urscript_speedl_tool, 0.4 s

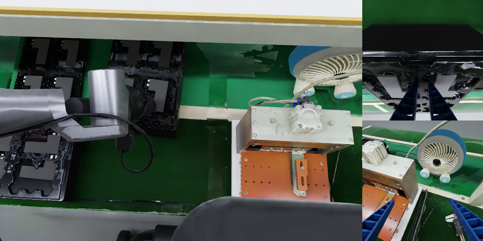R 455 617 75, -26 57 78, 95 1 31, 101. L -122 758 272, 4 94 33, -100 1 9, 17. Camera 882, 0 96 28, 100 0 0

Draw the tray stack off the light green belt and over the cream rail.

speedl(in_tool([0.000, 0.000, 0.000, 0.00, 0.00, 0.00]), a=5) # right
rq_move(0) # right
speedl(in_tool([0.042, -0.013, -0.015, 0.00, -0.01, -0.02]), a=5) # left
rq_move(255) # left
